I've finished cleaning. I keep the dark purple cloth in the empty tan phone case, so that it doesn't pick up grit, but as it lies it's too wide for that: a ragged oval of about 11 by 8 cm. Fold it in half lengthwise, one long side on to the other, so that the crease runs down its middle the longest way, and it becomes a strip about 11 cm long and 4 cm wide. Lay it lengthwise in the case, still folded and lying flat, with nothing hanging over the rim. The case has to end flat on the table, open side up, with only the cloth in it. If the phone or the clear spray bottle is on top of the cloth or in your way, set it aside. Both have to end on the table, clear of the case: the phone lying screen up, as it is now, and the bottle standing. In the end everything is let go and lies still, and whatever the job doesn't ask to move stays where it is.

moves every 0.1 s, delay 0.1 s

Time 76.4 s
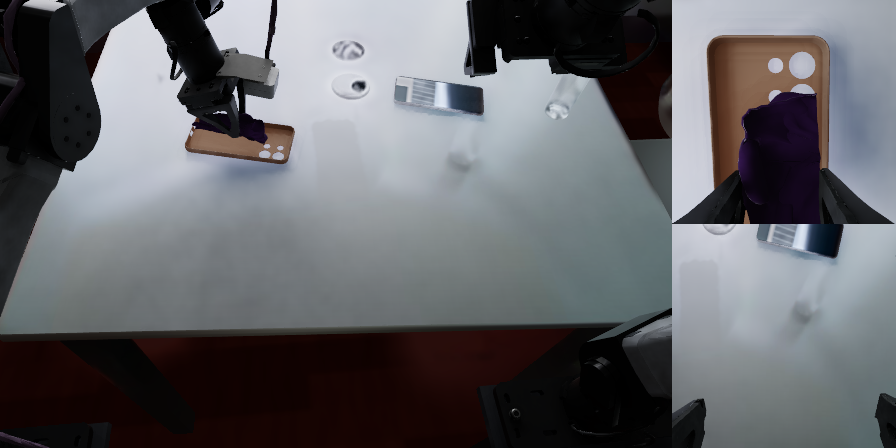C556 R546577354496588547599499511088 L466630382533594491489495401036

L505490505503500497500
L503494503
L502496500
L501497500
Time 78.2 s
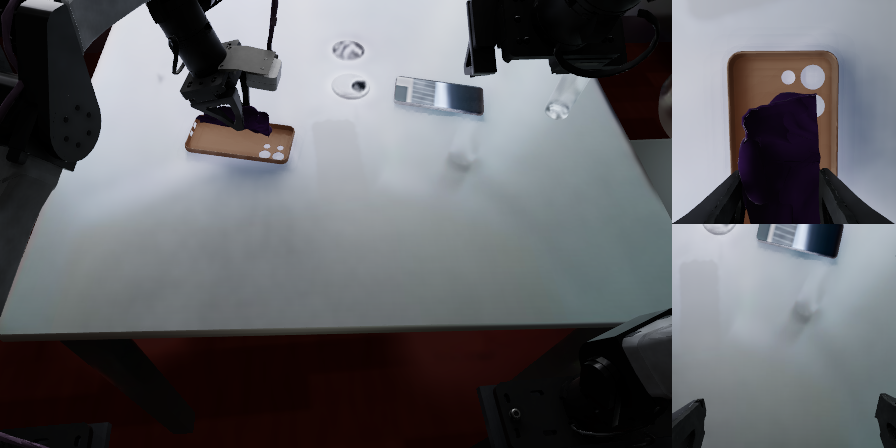C556 R546577354496588547599499511088 L467628383536593494489498401036

L499521500
L499519501
L499516501
L499514501
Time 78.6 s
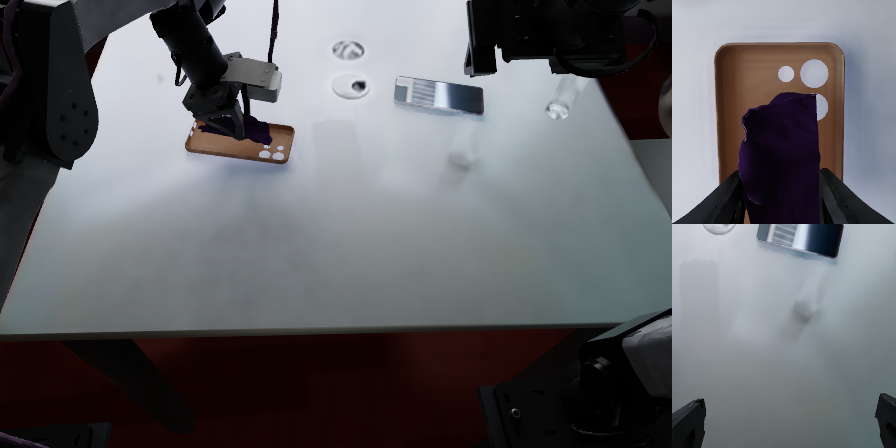C556 R546577354496588547599499511088 L467633383536593494489498401036

L499514501
L499514499
L499514499
L498515498
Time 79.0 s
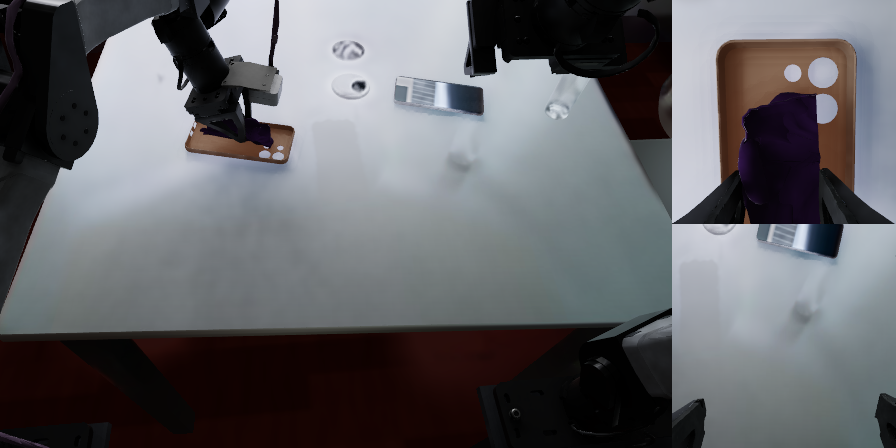C556 R546577354496588547599499511088 L468635384536593495489499401036

L498514497
L498512497
L498510497
L498509497
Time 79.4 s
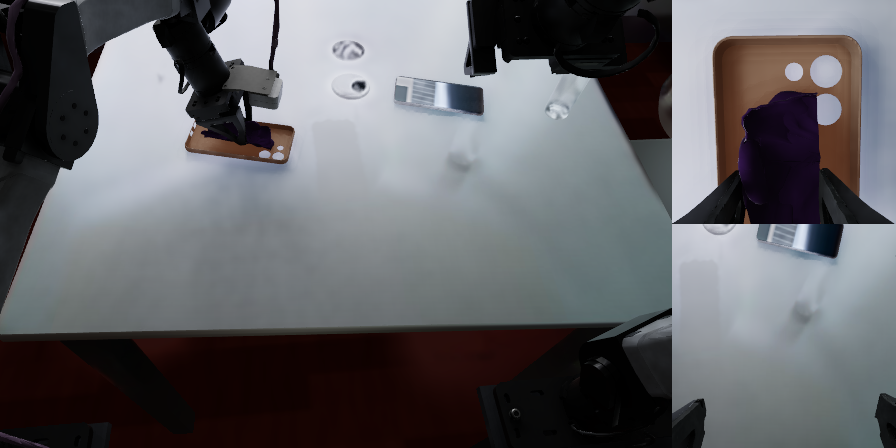C556 R546577354496588547599499511088 L467636384536593495489499401036

L498509497
L498509497
L498507497
L498506498
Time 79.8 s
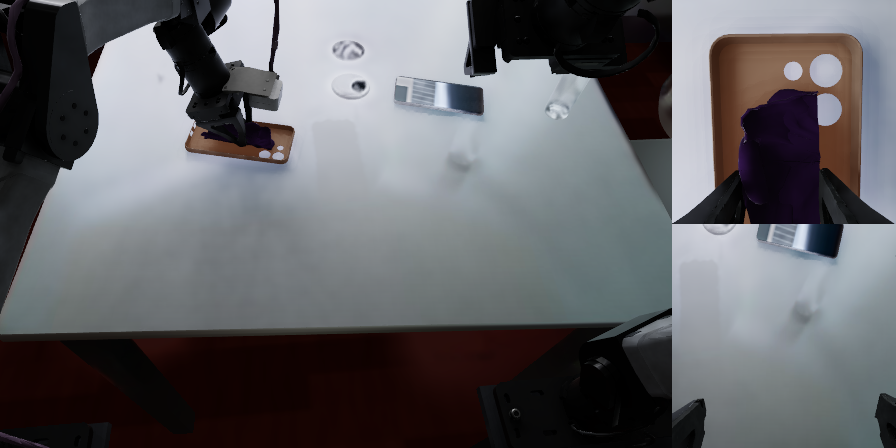C556 R546577354496588547599499511088 L467637384536593495489499401036

L499506498
L499504499
L499503499
L499503499
L499503499
L499503499
L499503499
L499502499
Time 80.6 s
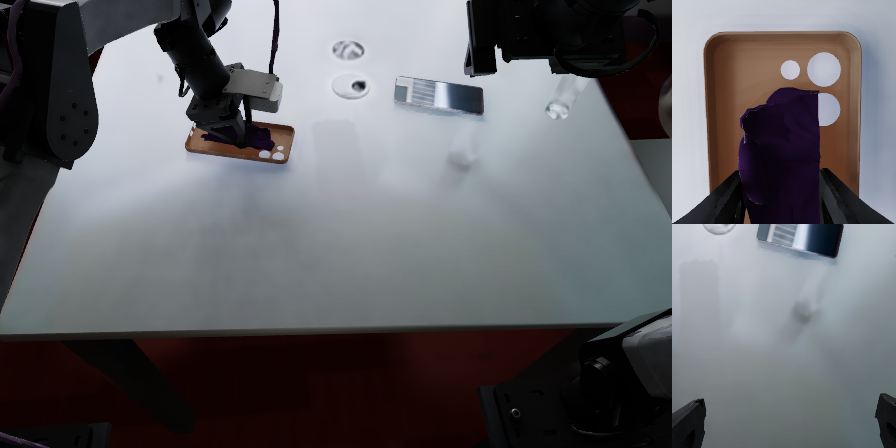C556 R546577354496588547599499511088 L467637383536593494489498401036

L499502500
hold
hold
L500501500500501500517
L499501500500501500517
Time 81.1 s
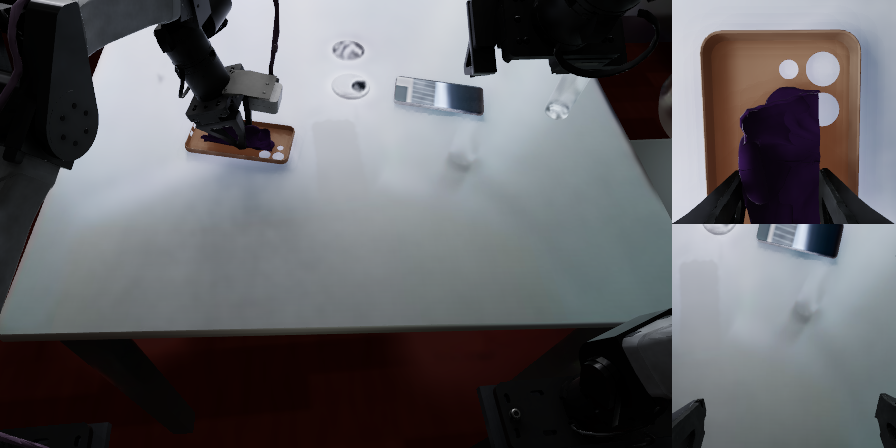C556 R546577354496588547599499511088 L467637383536593494489498401043

L499501500500501500510
hold
hold
hold
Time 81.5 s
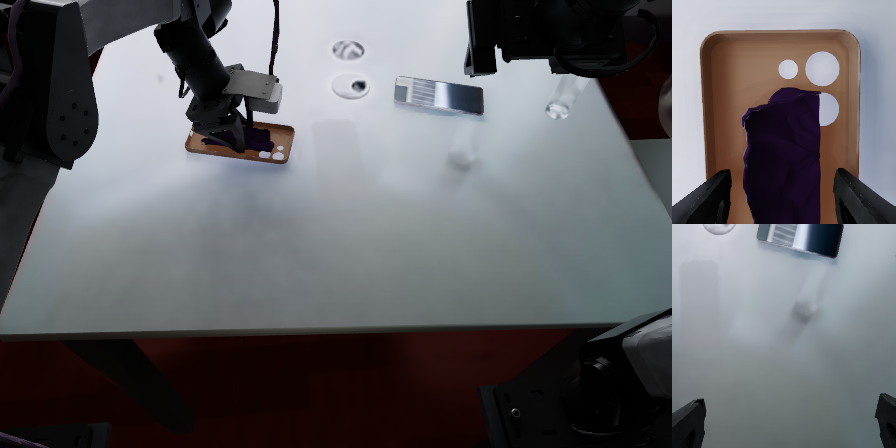C556 R546577354496588547599499511088 L467637383536593494488498401053

L500487501
L501472501
L500460500
L499456496
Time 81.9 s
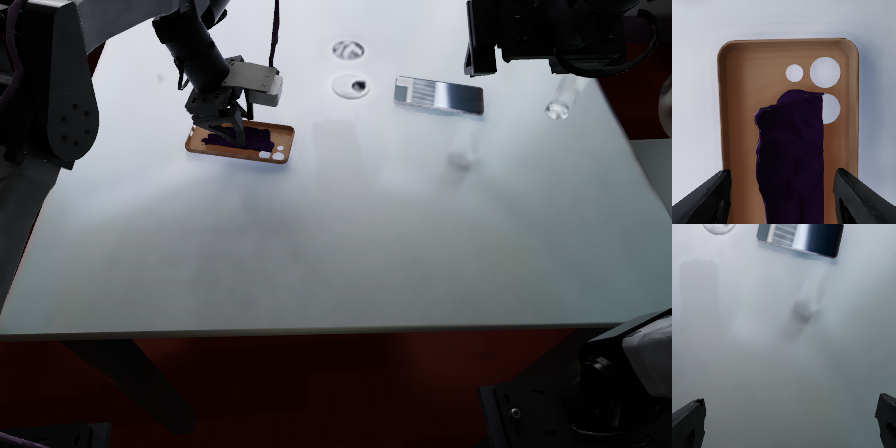C556 R546577354496588547599499511088 L468630386537593497488502401053

L494457483496499501500
L490458472494499502500
L490471472493499502500
L494471483
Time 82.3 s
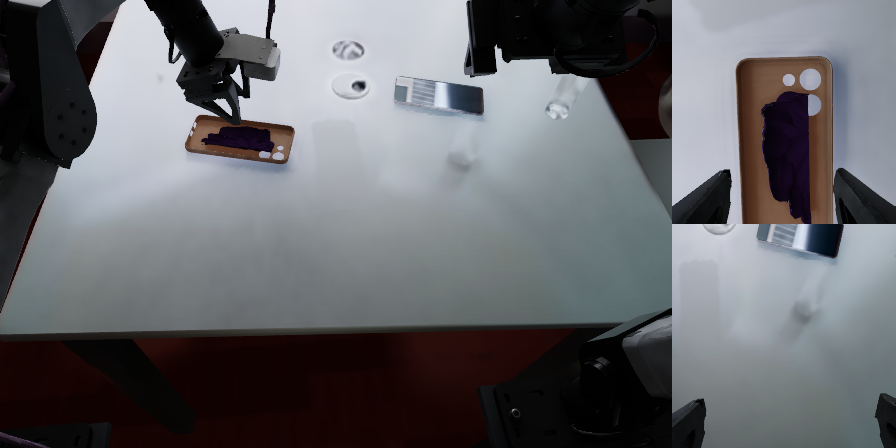C556 R546577354496588547599499511088 L467622381536593493487497401053

L497475493
L498481495
L499483496
L499483497
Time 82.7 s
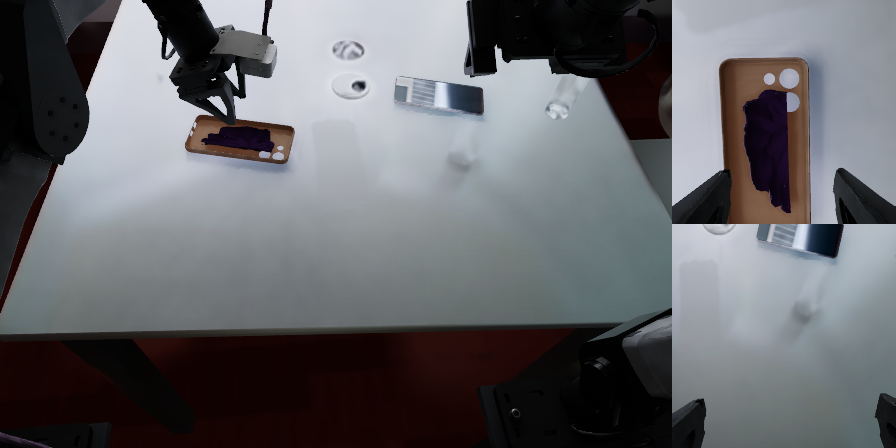C556 R546577354496588547599499511088 L466619380536593492487497401053

L499485497
L499489498
L499496499
hold
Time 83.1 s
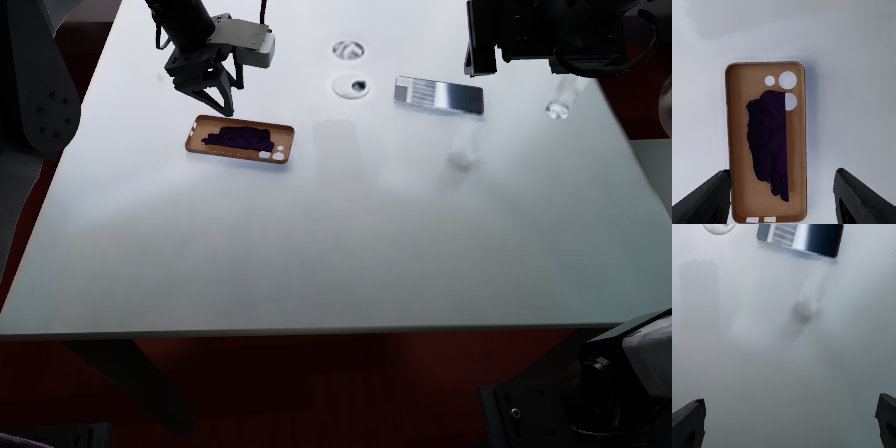C556 R546577354496588547599499511088 L466614379536593495487499401053

L500504500
L500504500
L500504500
L500504500
L500504500
L500503501
L500502501
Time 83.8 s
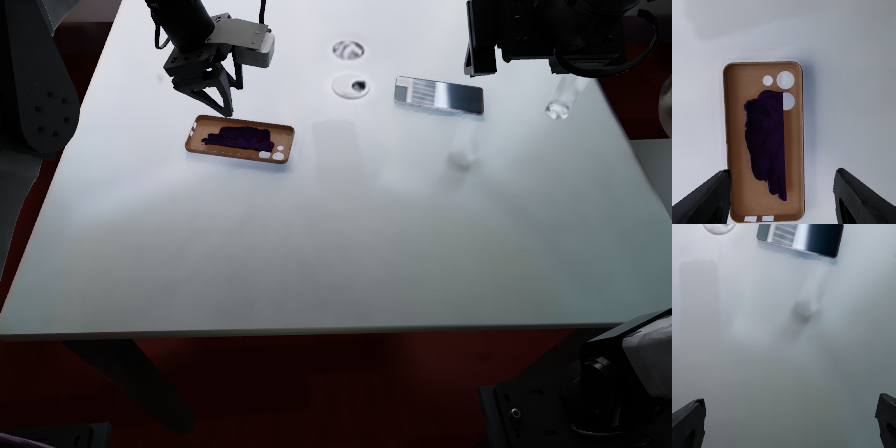C556 R546577354496588547599499511088 L466615379536593494487498401053

L500502501
L500502501
L500502501
L500502501
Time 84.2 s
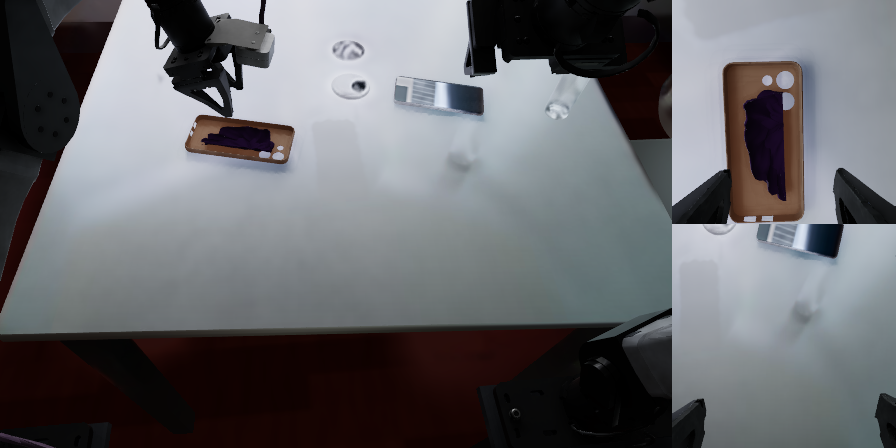C556 R546577354496588547599499511088 L466615379536593494488498401053

hold
hold
hold
hold
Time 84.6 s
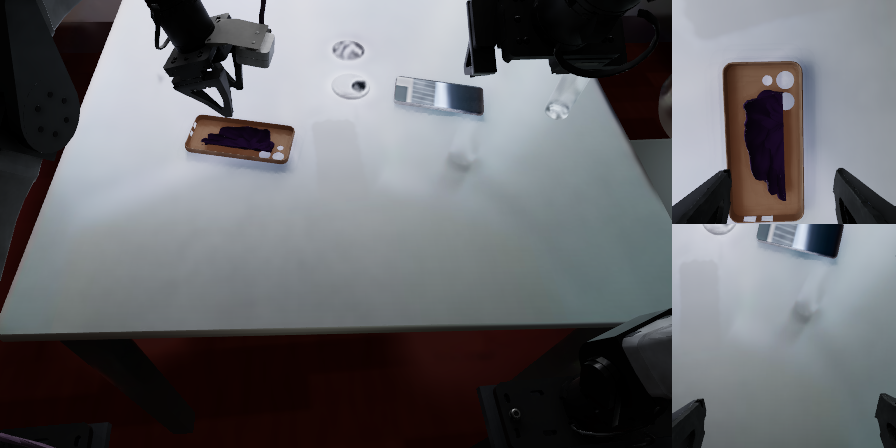C556 R546577354496588547599499511088 L466615379536593494488498401053

hold
hold
hold
hold
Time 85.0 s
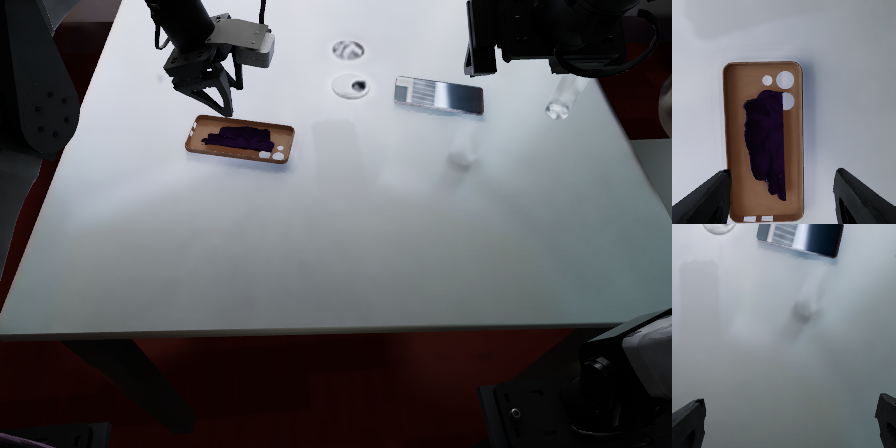C556 R546577354496588547599499511088 L466615379536593494488498401053

done
